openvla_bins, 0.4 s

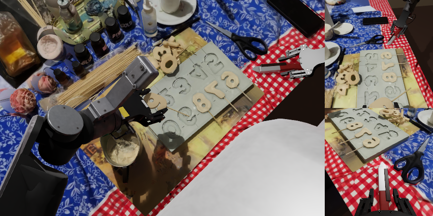R 351 -120 895, -84 19 51, -4 -96 28, 37. L -20 -14 719, 56 -22 80, 61 76 -22, 54. Camera 845, 0 -29 -96

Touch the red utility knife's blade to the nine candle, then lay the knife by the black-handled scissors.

128 125 118 129 128 128 140 128 128 128 128 128 128 158
